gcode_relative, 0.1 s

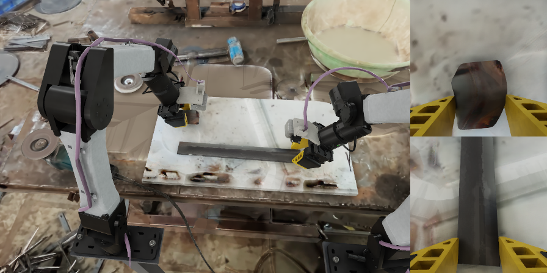R 261 -138 32, 1 62 -78, 100 -1 0, 38. L 362 175 51, 6 -33 -94, -100 2 -8, 47. Camera -163 18 703, 57 11 -82, 10 -99 -7

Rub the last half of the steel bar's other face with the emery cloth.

T1 G91 G1 X0.0 Y0.0 Z0.0 A0.0 B0.0 C0.0 S0.0
T2 G91 G1 X-0.5 Y0.1 Z-1.0 A0.0 B0.2 C0.0 S2.5
